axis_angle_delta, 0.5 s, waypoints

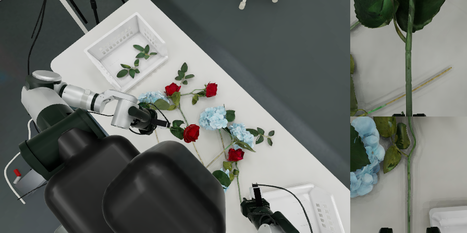R 245 -363 139, 19 24 -95, 80 -60 1, 27. L 170 187 152, 19 -27 -94, -83 -55 0, 4. Camera 153 20 1056, 13 13 -98, 72 -69 0

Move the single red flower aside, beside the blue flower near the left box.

right position: 0.0 0.0 0.0; gripper: 2.6
left position: -7.3 -4.9 -0.8; rotation: -0.45 -0.18 -0.87 17.6; gripper: 0.0
